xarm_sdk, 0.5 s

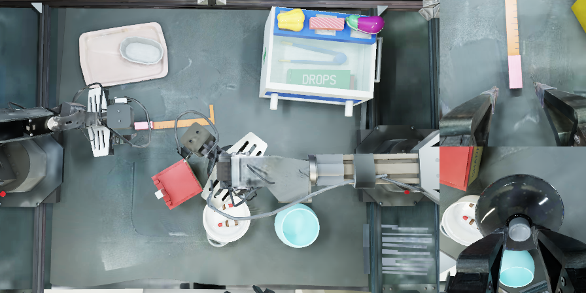R -14 -51 158, -1 -1 -100, 78 -62 0, 26. L 100 197 48, 5 -53 -84, -100 -9 0, 41. Camera 1 -1 861, 6 -3 -100, 0 -100 3
right.set_servo_cartesian([-13.6, -50.8, 158.3, -179.9, 0.4, 51.4])
right.set_gripper_position(377)
left.set_servo_cartesian([99.9, 196.9, 48.1, -179.9, -32.5, -84.7])
left.set_gripper_position(608)

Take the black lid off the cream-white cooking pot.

right.set_servo_cartesian([15.5, -30.5, 87.9, -180.0, 0.5, 46.9])
right.set_gripper_position(113)
left.set_servo_cartesian([100.1, 197.0, 48.2, -179.9, -32.5, -84.6])
left.set_gripper_position(594)
